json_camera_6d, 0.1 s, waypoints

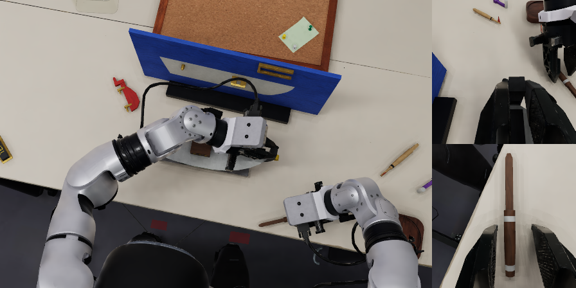R 158 142 917, -51 33 79, -22 -94 25, 31. L 103 13 848, 86 28 42, -19 95 -24, 13. Camera 940, 0 -26 -96
{"right": {"position": [0.158, 0.142, 0.917], "rotation": [-0.831, 0.049, -0.554, -0.220, -0.944, 0.248], "gripper": 0.031}, "left": {"position": [0.103, 0.013, 0.848], "rotation": [0.470, -0.126, -0.874, -0.190, 0.952, -0.239], "gripper": 0.013}}

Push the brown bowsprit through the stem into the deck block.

{"right": {"position": [0.159, 0.146, 0.919], "rotation": [-0.839, 0.059, -0.541, -0.229, -0.940, 0.252], "gripper": 0.030}, "left": {"position": [0.103, 0.014, 0.848], "rotation": [0.482, -0.121, -0.868, -0.194, 0.951, -0.240], "gripper": 0.000}}
